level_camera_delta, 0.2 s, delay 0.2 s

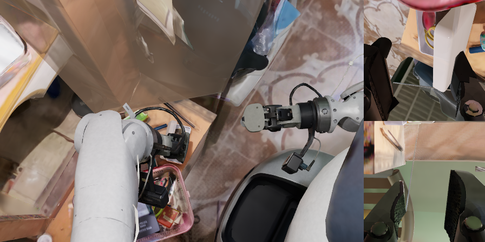R 138 1019 173, -100 4 -8, -4 -100 -1, 32. L -18 1002 120, 40 91 8, -90 37 24, 43. Camera 1078, 0 99 17, 100 0 0

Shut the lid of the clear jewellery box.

R500500500500500500501 L527512493505501519501
